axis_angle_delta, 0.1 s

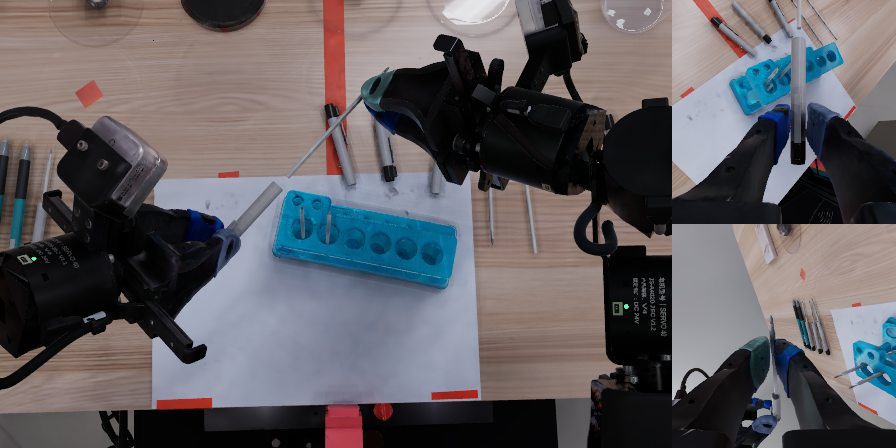R 316 -25 183, 40 79 -46, -32 -35 -88, 2. L 219 80 185, 30 -70 -65, -63 -65 42, 9. Camera 157 8 698, 13 -1 -99, -3 -100 0

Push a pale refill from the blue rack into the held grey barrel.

right position: -0.4 0.5 0.1; rotation: -0.16 -0.99 -0.06 0.2; gripper: 0.0
left position: 0.0 0.0 0.0; rotation: -0.13 0.90 0.42 0.1; gripper: 0.0
